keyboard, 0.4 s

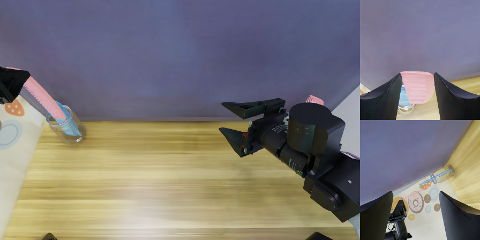R 110 439 281, -44 40 80, 1 90 -44, 65. L -355 361 345, 23 15 96, 97 -9 -22, 45. Camera 717, 0 85 53, 100 0 0

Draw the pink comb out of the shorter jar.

R> x1 L> d49 f1 s7 k5 q5 l15 x10
